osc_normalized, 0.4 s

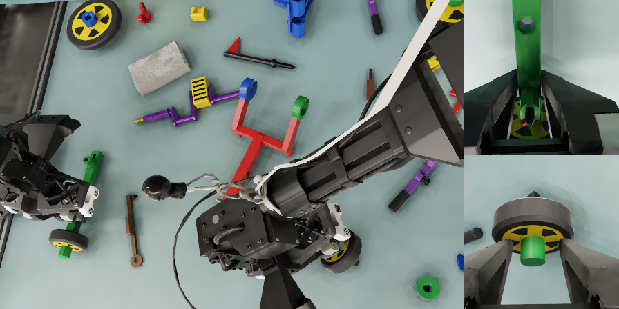R -126 -145 44, 12 -51 -85, -32 79 -52, 36. L -99 279 31, -16 1 -99, -2 -100 -1, 16. Camera -244 -205 707, 34 29 -89, 10 -96 -27

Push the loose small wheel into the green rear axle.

[0.001, -0.002, 0.000, 0.000, 0.000, 0.000, -0.06, 0.000, 0.000, 0.000, 0.000, 0.000, 0.000, 0.91]
